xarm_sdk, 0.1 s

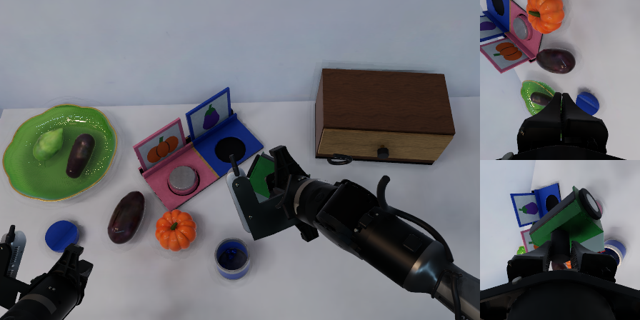R 307 -44 231, 56 30 -78, -70 -34 -63, 24. L 202 267 167, 67 -10 -74, -66 38 -65, 0. Camera 3 2 855, 49 1 -87, -1 -100 -2
right.set_servo_cartesian([307.2, -44.3, 231.3, -140.9, 1.2, -63.3])
right.set_gripper_position(205)
left.set_servo_cartesian([201.6, 266.8, 167.3, -138.9, 10.9, -110.6])
left.set_gripper_position(0)

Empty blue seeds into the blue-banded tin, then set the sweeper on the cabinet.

right.set_servo_cartesian([342.8, -88.6, 237.3, -144.9, 11.2, -84.3])
right.set_gripper_position(76)
left.set_servo_cartesian([194.2, 313.1, 189.2, -143.6, 19.2, -107.5])
